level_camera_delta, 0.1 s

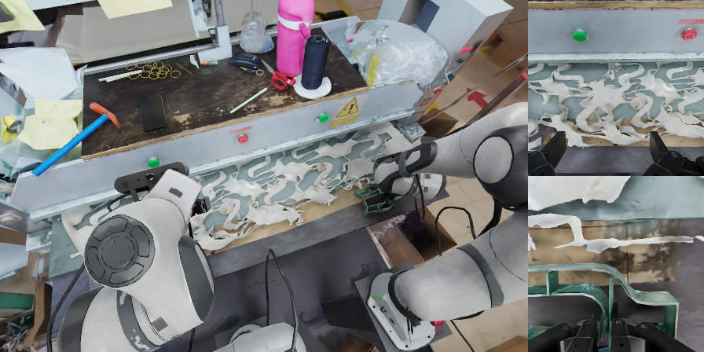R 492 940 425, 2 100 -1, 96 -2 29, 11. L -199 563 220, -15 87 47, 95 0 31, 88. Camera 1010, 0 88 48, 100 0 0

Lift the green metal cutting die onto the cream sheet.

R482458534502502502489
